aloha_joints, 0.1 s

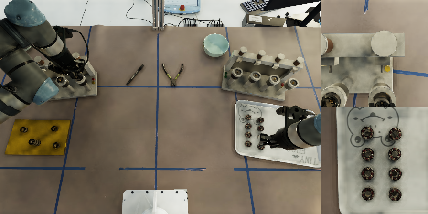R joints 32 -104 123 -70 111 77, 292 -440 108, 0 0 -100, -19 -98 0, 39. L joints -54 -119 -94 -89 -125 -53, 572 333 159, -1 1 -100, 11 -99 -1, 25. Camera 186 -21 802, 35 0 -93, 0 -100 0
[-0.938, -2.083, -1.642, -1.545, -2.179, -0.934, 0.28, 0.566, -1.819, 2.155, -1.216, 1.946, 1.340, 0.44]

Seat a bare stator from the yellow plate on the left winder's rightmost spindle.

[-0.935, -2.084, -1.638, -1.550, -2.177, -0.937, 0.00, 0.566, -1.819, 2.155, -1.216, 1.946, 1.340, 0.45]
